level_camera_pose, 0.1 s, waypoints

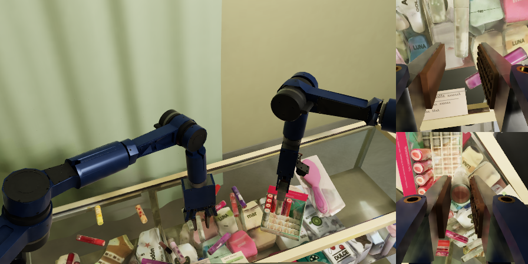R 211 756 631, 0 100 -4, -34 -4 -94, 16. L -6 868 615, 3 100 1, 98 -3 19, 27. Camera 936, -1 65 76, 100 2 0
R553689408500600496466496406016 L498717404503600501598497519027

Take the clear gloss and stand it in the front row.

R552692407498600495466495406010 L498719404503600501598497519028
